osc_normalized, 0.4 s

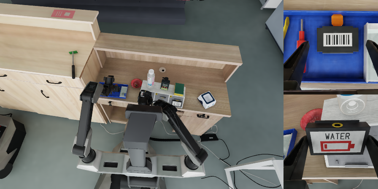R 442 -14 118, 96 1 -29, -6 -97 -24, 76. L 528 251 64, 67 -2 -74, -4 -100 0, 80. Camera -152 -27 1104, 51 3 -86, 6 -100 -1

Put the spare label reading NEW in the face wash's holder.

[-0.071, -0.101, -0.174, -0.249, 0.048, -0.105, 0.34, -0.001, 0.001, -0.003, 0.000, 0.000, 0.000, -0.54]
